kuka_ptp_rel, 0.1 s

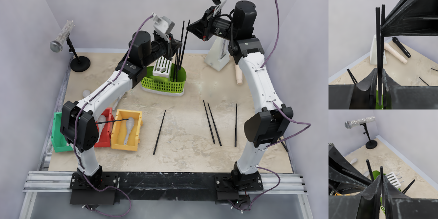R joints 9 105 115 -15 -46 5, 484 -83 429, 55 83 -8, 82 -55 -17, 4. L joints -33 105 96 9 14 -4, 462 -43 372, 68 -74 0, -73 -68 7, 6. Camera -152 11 975, 47 0 -88, 1 -100 0

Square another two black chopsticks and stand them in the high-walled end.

R: PTP_REL {A1 -0.20, A2 0.44, A3 -2.43, A4 3.84, A5 -0.10, A6 0.51}
R: GRIP(0.0)
L: PTP_REL {A1 0.06, A2 1.91, A3 0.57, A4 1.29, A5 -0.53, A6 0.12}
L: GRIP(0.0)
